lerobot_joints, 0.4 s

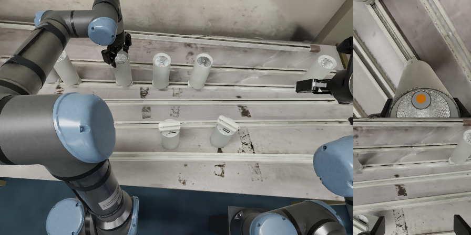R joints -73 -53 -112 -78 81 16, 370 -374 413, 47 -3 -88, -2 -100 2, 88. L joints -83 -109 -87 -74 95 -54, 620 265 186, -3 8 -100, 86 -50 -6, 76. Camera 35 -9 892, 42 2 -91, 7 -100 2
{"right_j1.pos": -72.8, "right_j2.pos": -53.2, "right_j3.pos": -111.8, "right_j4.pos": -78.5, "right_j5.pos": 80.6, "right_j6.pos": 15.9, "right_grip.pos": 100, "left_j1.pos": -83.3, "left_j2.pos": -109.0, "left_j3.pos": -87.4, "left_j4.pos": -74.5, "left_j5.pos": 94.7, "left_j6.pos": -53.5, "left_grip.pos": 87}

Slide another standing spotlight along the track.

{"right_j1.pos": -72.8, "right_j2.pos": -53.2, "right_j3.pos": -111.8, "right_j4.pos": -78.5, "right_j5.pos": 80.6, "right_j6.pos": 15.9, "right_grip.pos": 100, "left_j1.pos": -83.4, "left_j2.pos": -108.4, "left_j3.pos": -85.0, "left_j4.pos": -77.5, "left_j5.pos": 94.7, "left_j6.pos": -53.7, "left_grip.pos": 100}
